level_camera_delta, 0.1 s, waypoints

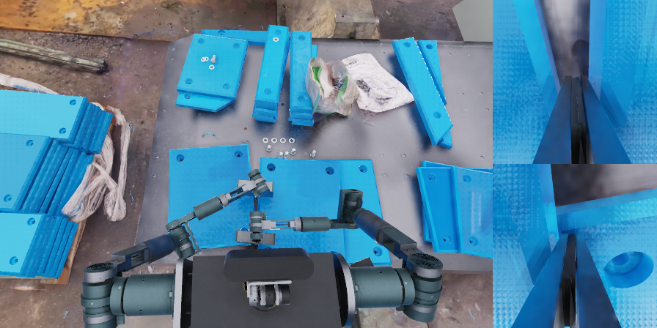R 41 1327 165, 0 99 10, -100 0 9, 0. L 52 1338 355, 6 100 -3, 99 -7 -8, 0. Camera 1396, 0 93 36, 100 -1 0

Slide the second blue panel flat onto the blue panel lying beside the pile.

R517498497500503500500 L515500498503513495500
